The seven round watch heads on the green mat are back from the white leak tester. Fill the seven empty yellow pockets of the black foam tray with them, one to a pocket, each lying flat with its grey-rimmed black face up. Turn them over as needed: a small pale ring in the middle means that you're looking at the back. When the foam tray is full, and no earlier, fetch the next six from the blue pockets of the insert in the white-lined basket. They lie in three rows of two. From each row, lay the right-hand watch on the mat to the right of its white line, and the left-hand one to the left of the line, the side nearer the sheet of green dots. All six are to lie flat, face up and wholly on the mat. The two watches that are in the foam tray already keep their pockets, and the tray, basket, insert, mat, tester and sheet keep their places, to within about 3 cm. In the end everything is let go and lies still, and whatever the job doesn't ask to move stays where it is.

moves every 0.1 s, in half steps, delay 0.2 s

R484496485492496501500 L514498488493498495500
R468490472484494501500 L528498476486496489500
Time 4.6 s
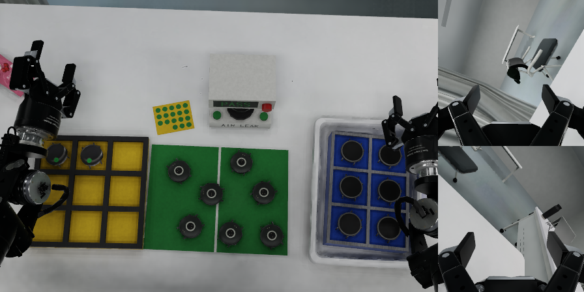C574 R591734353504516599568427510088e584691238 L421727370515504599458410510088e407691251

R447498444473488501500 L553512454475496479500
R426510424465484500500 L567532439466494474500
R412522410459482501477 L584546427459496469476
R405528406455482502477 L588552424455494466476
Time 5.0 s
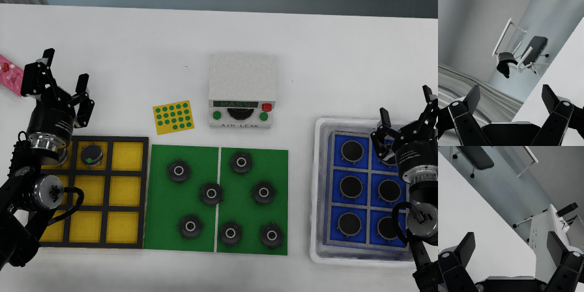C574 R582734345498532595567431525088e590690230 L429729364513517598448417521088e404691247

R403530406455480500485 L592556425455492466485e524532476
R402532408457480501500 L598560424455492466500e536536482
R404536410457480503500 L598564424455492464500
R402536412457480505500 L596562427455494464500
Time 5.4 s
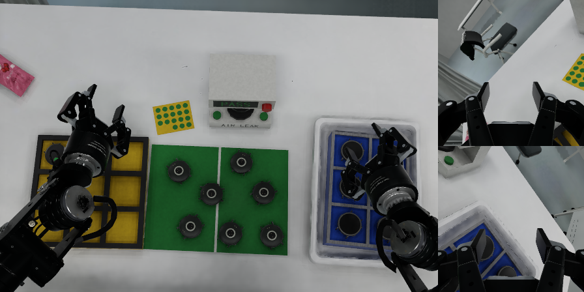C574 R562740326486561578563445555065e597687223 L445742349514545588429442540065e406695242

R403538414457480503500 L587560432457494466500
R399540416457480503500 L582558437461492469500
R402542422459482503500 L568556447466492474500
R427542431460482495500e482430619 L561554452470494476500e523506508
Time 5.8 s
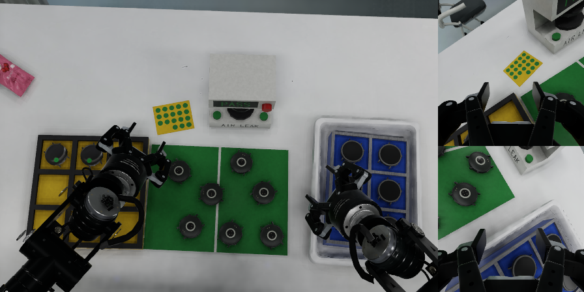C574 R541750306474582550555470578064e596685228 L463756334523566571416476549065e414701241

R443542452468482497500e463466585 L542548467477496482500e509498516
R443540464474484500500 L523542484484496487500
R460548473480490501500 L512524492491498492500
R474550485486492502500 L507508497
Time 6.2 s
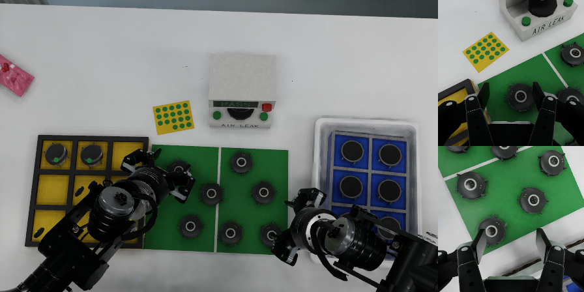C574 R526760292470593522545494589064e593675246 L474767325531575558412500548065e419703242

R491532494492496501500e478496523 L502500500e492490513
R494508501e491490517 Le492490513
R499498506 L493498505
L497498504
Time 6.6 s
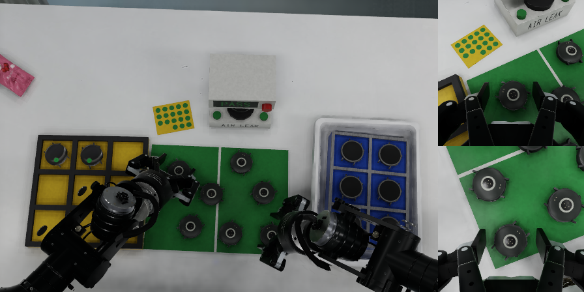C574 R522768288468594511541503591064e587677251 L476770323533576556412504548065e419702243

hold
hold
hold
hold
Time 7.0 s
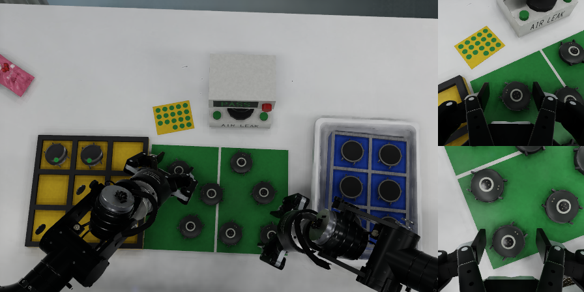C574 R522768289468594512541503591064e587676252 L475769324533576556412503548065e419702243

hold
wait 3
R504510499 L500510498
R506520499 L503520494
R505524497 L503524494
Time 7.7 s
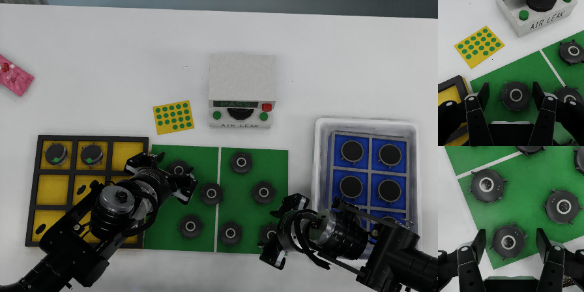C574 R522768289468594512541502591064e587676252 L475770324533576556412503547065e418702244

R501522496 L505522495e500492514
R501516496e491492515 L503514496e495490517
R501510496e491486517 L495506505
R501500506502500498464 L497504504500500502464
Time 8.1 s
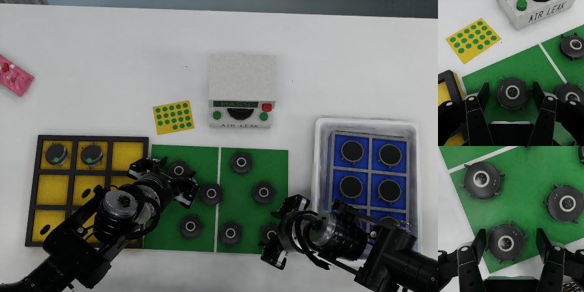C574 R522773288468594511542504591064e585677252 L476774323533576556412503548065e419701245

R500500502502500498464 L500502500498500502464
R500500498500500500476 L502500498498500500476
R502500500500500500483 L502502498498500500483
R502498498500500500483 L502502498500500500483
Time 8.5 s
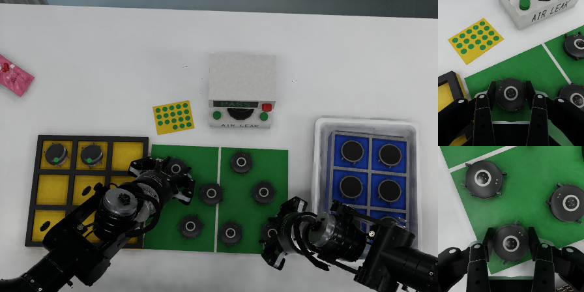C574 R522772288468594512541502591046e585676254 L475774324533576556412503548046e418701246

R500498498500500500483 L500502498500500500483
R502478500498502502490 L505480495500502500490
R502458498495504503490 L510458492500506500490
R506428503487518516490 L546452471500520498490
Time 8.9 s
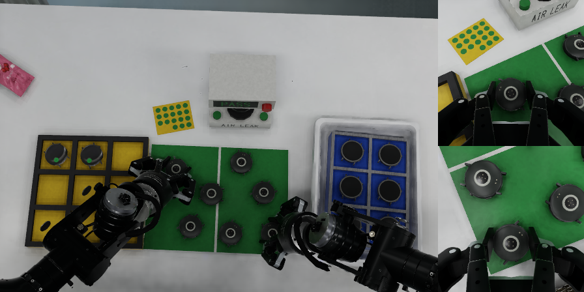C574 R522771288468594511542503591046e586674253 L476773323533577555412503548046e418700246

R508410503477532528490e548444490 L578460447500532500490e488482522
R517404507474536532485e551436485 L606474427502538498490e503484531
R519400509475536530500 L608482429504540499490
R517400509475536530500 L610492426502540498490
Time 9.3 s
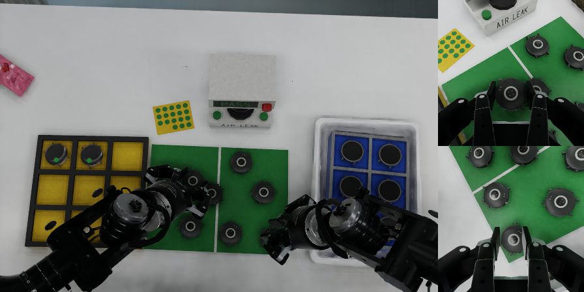C574 R522757287455589505554523581030e592668252 L488767314541577548421504561046e417699248

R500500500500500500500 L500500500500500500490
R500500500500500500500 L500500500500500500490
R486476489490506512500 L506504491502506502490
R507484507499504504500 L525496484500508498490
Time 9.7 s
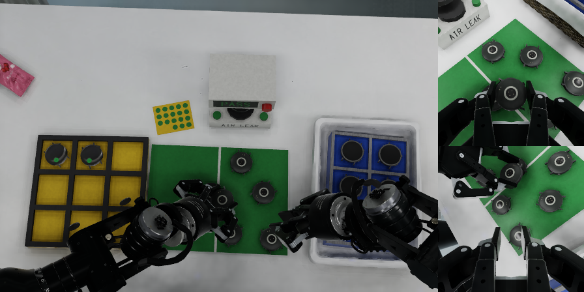C574 R523746288445584503561537570029e598662249 L499766306548577542431503573046e420698251

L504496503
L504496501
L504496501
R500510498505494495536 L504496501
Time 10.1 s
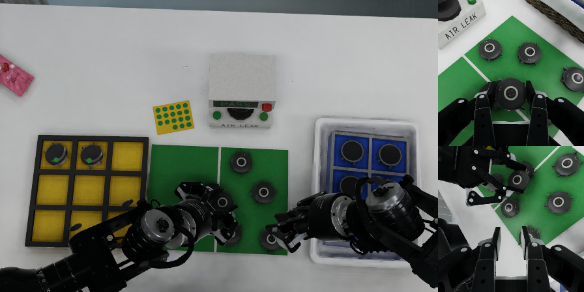C574 R523744288442582502561541568029e598662249 L501767305549577541433503575046e420698251

R501520496510486490536
R495542493515476482523
R493560493520470479505e465500539
R491568492520468477500e456504541
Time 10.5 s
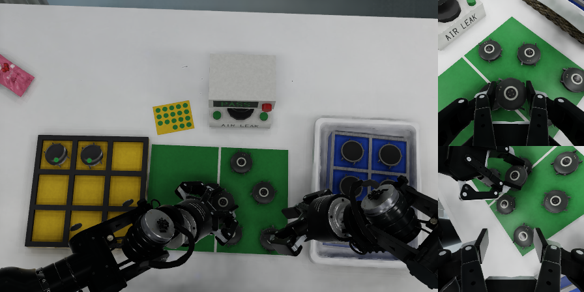C574 R524747288448585503558533574061e597662250 L501766305549577541434503575046e420698251

R494568499523466475500
R489562496520468479500
R491558492517472483500
R491548494510484490500
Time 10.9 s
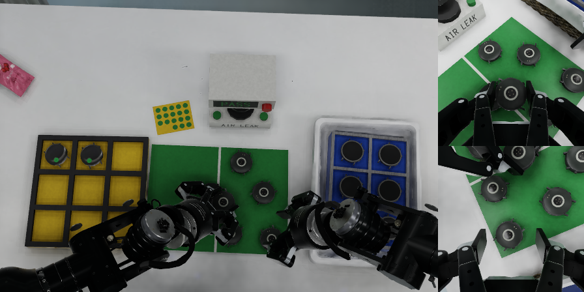C574 R523761287462592507543511590064e589665256 L501766305549577541434503575046e420698251

R495540495503494496500e474514512
R496530497e480508511
R498522500
R496510499500500500464
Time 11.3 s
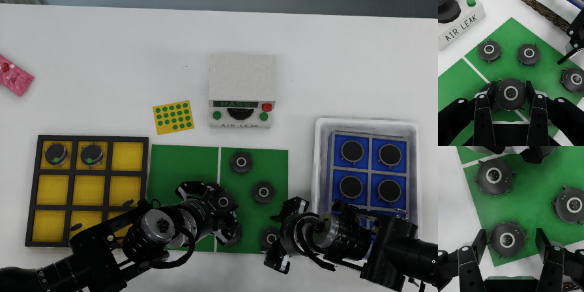C574 R523771287467594509534503594064e583669259 L501766305549577541434503575046e420698251

R499504496500500500464
R498502498500500500477
R498502498500500500483
R498502498500500500483
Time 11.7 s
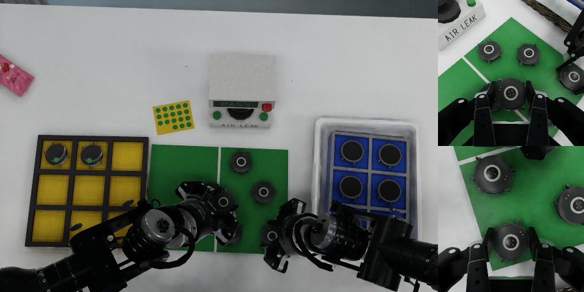C574 R522773287467594510534502594046e583669260 L501766305549577541434503575046e420698251

R498502498500500500483
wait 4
R498480498498502502490
R498458498495504505490
R501424504487518518490
R505404507477532528490 Le494482521
R512396512474538532490 L516500489500504500490e501480529
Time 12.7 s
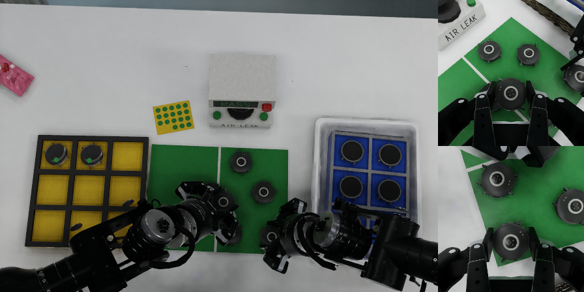C574 R521764285462592506539511591046e587665258 L501766305549577541434503575046e420697252

R512394510472538532490 L524496488502510502490
R513392508472538532490 L555498463498518498490
R510392510474538532490 L574500448498524498490
R510394510474538532490e537450462 L572506447498524498490e541488531
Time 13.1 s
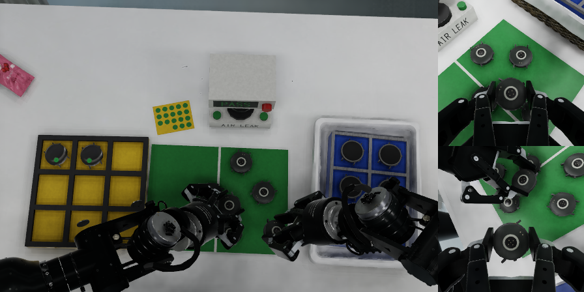C574 R522745287443582500555537575046e596657253 L506766302551577539438502578046e421696255

R511394508472538534490e533450461 L567512453498522500490e543484534
R512392510472538532490 L543522475500516500490
R511394508474538532490 L529532483500512498490
R509404508477534528490 L508536491
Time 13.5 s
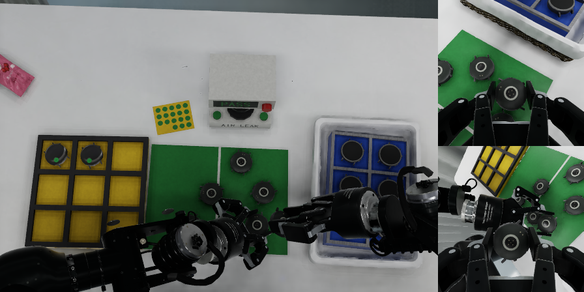C574 R523723288425566503559566547046e604648245 L520767293558576529452503588046e429695259

R511414506477530526490 L501528496
R507426505482526521490 L498518498e508490512
R508440503487522518490 L496510497e506488515
R504466501494510509490e504478487 L497500504
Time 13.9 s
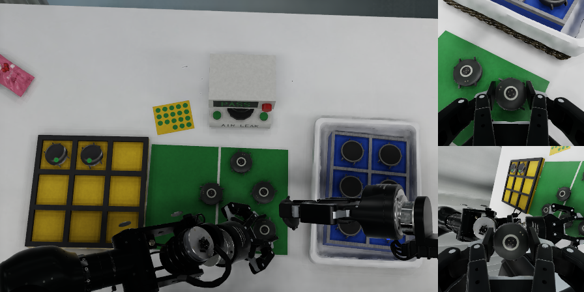C574 R524704289414550512551584519046e608642236 L522773291559576527456503590046e432695259

R504492499e498484500 L496502501
R498494500 L496504499
R498496500 L496504499
L498502502
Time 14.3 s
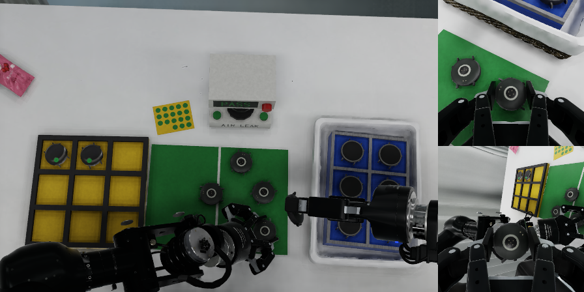C574 R525698290412545516547587512046e609639233 L522773291559576527456503590046e433694261

L495502503
L498502502
hold
hold
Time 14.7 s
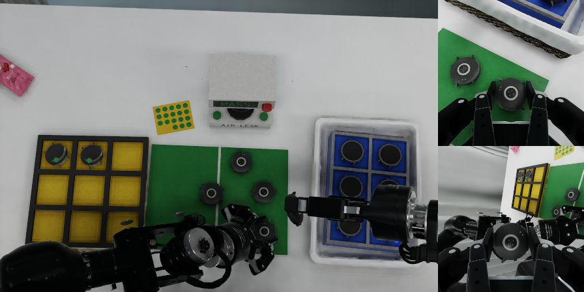C574 R525698290412545516547587512046e609639233 L522773291559576527455503589046e433694261

hold
hold
L500500500500500500514
L500500500500500500512
L500500500500500500509
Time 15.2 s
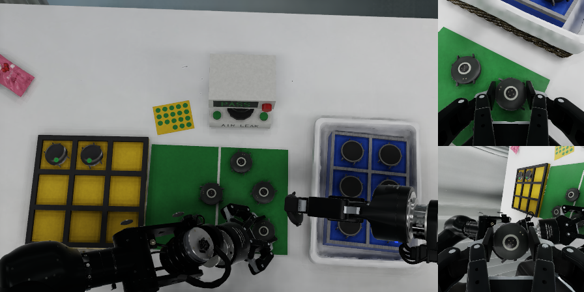C574 R525698290412545516547587512046e609639233 L522774291559576527455503589047e433694261

hold
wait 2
L498478500501500496500
L496458499499500492500
L474430498504504476500
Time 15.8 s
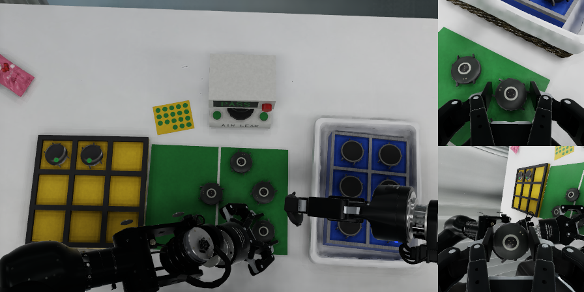C574 R525698290412545516547587512046e609639233 L522773291560576527455503589057e431693261

L454410494506508463500
L431404490507508457507
L424396491508506453507
R477502492491504517490e496506513 L421396488506506452505
